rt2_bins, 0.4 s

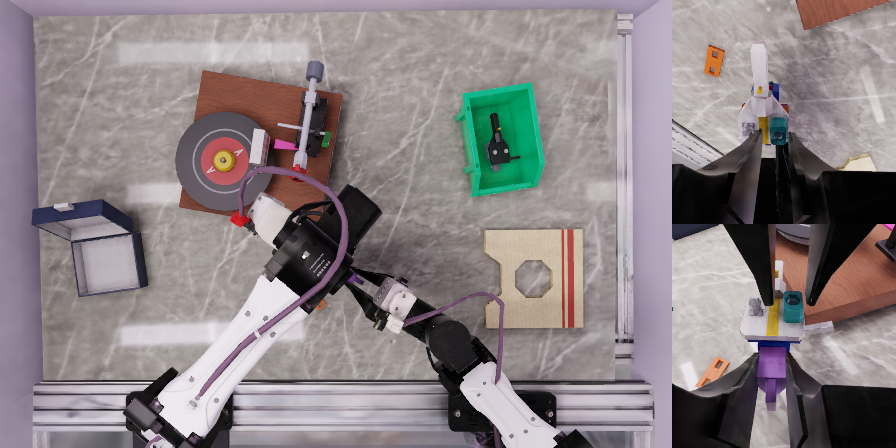R 269 -17 96, 50 85 -13, 86 -51 -2, 20. L 301 13 140, 1 8 -100, 86 -51 -3, 21. Camera 359 1 856, 0 1 -100, 0 -100 -1

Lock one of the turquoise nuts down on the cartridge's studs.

0 128 128 128 128 128 128 255 118 143 140 123 117 88 144
